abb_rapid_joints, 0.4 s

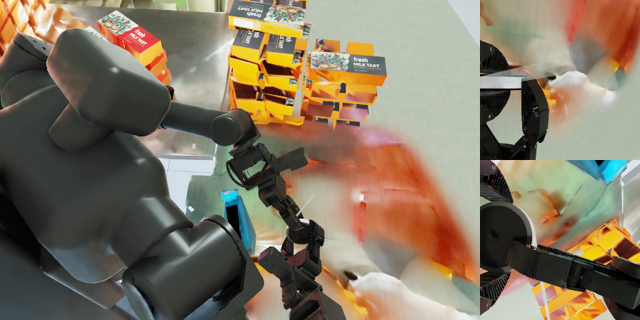R joints 14 -63 37 -103 15 -11 -13, 349 -210 155, 71 56 -43, 64 -25 72, 83. L joints -39 15 -65 -92 75 49 18, 349 -193 188, 13 -70 -70, -71 -56 43, 20. Camera -30 -362 1115, 37 39 -85, 73 -68 0
T_ROB_R: MoveAbsJ [14.5,-63.5,36.9,-102.6,15.2,-10.6,-12.5], vmax, fine, tool0;
T_ROB_R: g_MoveTo 83.5;
T_ROB_L: MoveAbsJ [-39.1,14.6,-64.9,-91.6,75.2,49.1,17.8], vmax, fine, tool0;
T_ROB_L: g_MoveTo 19.9;

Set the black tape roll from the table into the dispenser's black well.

T_ROB_R: g_MoveTo 48.7;
T_ROB_L: MoveAbsJ [-39.2,14.6,-65.0,-91.6,75.3,49.0,17.8], vmax, fine, tool0;
T_ROB_L: g_MoveTo 0.0;
